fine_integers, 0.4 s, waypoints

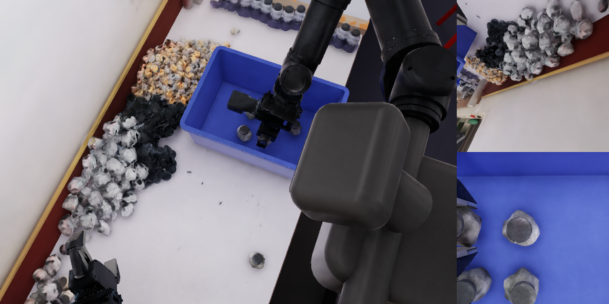R 246 -275 51, 11 0 -99, -1 -100 0, 43. L 472 184 303, 50 -72 -48, 49 -23 84, 105. Camera 166 212 1195, 13 -33 -93, -93 -37 0
24638,-27485,5136,-31345,103,-1677,4340,47225,18399,30298,18848,8851,1988,10509

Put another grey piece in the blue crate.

24638,-27485,4336,-31341,-20,-1601,2525,47170,18460,30339,18847,8771,2003,10510
